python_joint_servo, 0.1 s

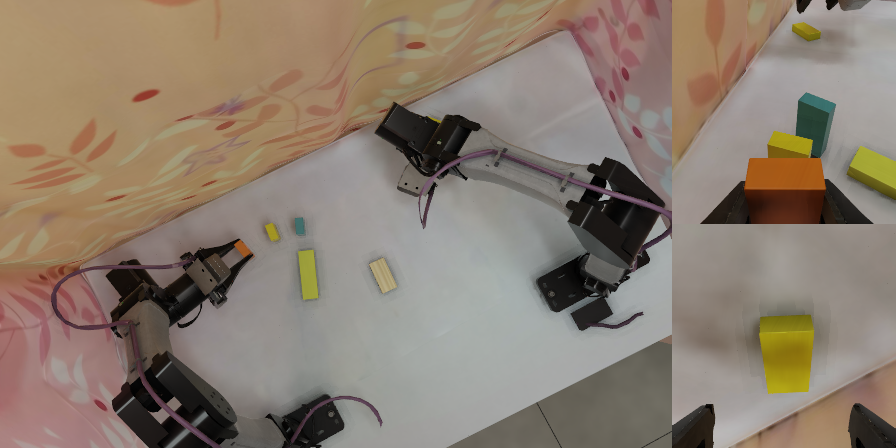R joints 31 111 75 -49 18 -101, 344 -165 64, 24 -21 -95, 75 66 4, 60. L joints 14 116 58 -44 74 100, 324 226 89, 19 -95 -27, -98 -20 2, 28. Camera 221 89 1227, 6 -3 -100, -47 -88 0
right.servo_j([0.538, 1.933, 1.309, -0.851, 0.311, -1.761])
right.gripper.move(0.060)
left.servo_j([0.248, 2.019, 1.013, -0.762, 1.291, 1.751])
left.gripper.move(0.028)

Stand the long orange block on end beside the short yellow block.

right.servo_j([0.545, 1.983, 1.353, -0.883, 0.316, -1.781])
left.servo_j([0.257, 2.054, 1.018, -0.764, 1.350, 1.800])
left.gripper.move(0.016)
